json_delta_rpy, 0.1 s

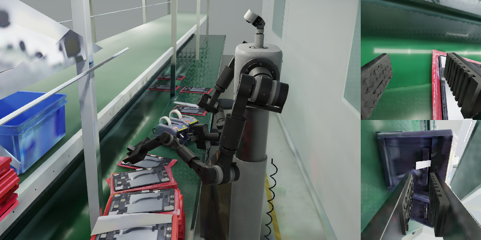R 353 -200 105, 78 -58 -24, 19 -14 97, 16. L 644 118 95, 77 -29 -57, -15 -95 28, 50. Camera 125 1767 930, 13 -93 -34, -99 -14 0

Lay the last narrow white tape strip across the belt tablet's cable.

{"right": {"position": {"x": 0.4, "y": -1.0, "z": 0.7}, "grip": 0.20}, "left": {"grip": 0.60}}
